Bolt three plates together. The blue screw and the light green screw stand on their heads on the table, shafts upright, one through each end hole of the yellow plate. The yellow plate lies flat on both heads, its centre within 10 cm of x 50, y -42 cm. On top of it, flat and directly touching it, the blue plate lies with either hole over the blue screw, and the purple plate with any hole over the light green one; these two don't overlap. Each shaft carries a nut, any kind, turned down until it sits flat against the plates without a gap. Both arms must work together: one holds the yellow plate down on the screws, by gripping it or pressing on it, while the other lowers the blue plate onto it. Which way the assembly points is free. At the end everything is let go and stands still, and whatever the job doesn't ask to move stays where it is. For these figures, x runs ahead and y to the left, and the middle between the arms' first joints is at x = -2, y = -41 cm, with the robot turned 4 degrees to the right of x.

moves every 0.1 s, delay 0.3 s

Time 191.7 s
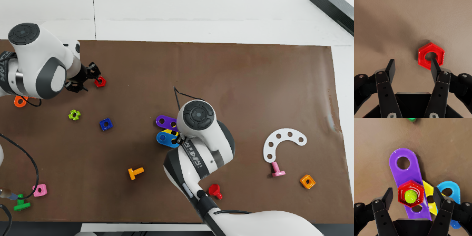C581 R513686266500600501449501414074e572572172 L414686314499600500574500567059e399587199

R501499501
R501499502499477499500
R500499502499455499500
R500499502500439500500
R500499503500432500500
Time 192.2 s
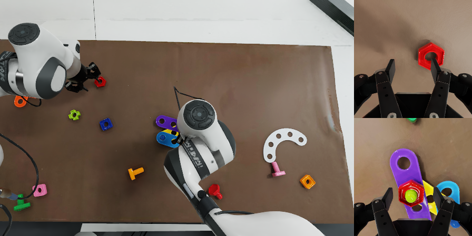C581 R514685266500600500454500411074e573572172 L414686314499600500574500567059e399587199

R501499503501430499500
R502499504502428498500
R502499504502428498500
R502498504502427498500
R503498505502427498500
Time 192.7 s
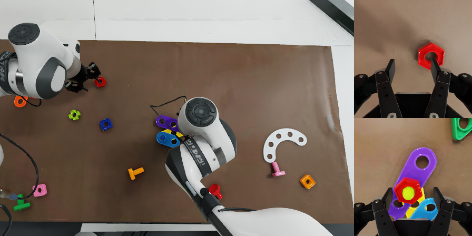C581 R513686265498600499539500408074e575572174 L414686314499600500574500567059e399587199

R503499506503428498500
R503499506503428498500
R502500506503428498500
R502500506503427498500
R502500506503427498500
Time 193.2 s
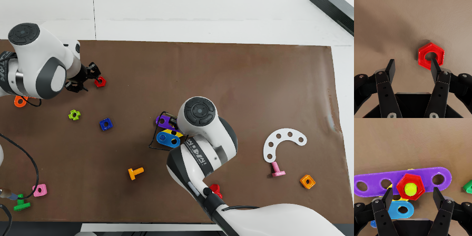C581 R513685265497600498599502490074e578572176 L414686314499600500574500567059e399587199

R502500506503427498500
R502501506502428498500
R502502506502428498500
R502503506502428498500
R502504506502428498500
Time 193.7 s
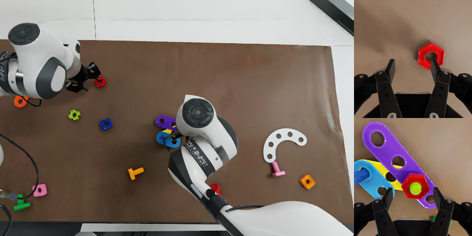C581 R513684265498600498563503577074e580572178 L414686314499600500574500567059e399587199

R502505506502427499500
R502506506502427499500
R502507506502428499500
R501507507502428499500
R500507507502428499500
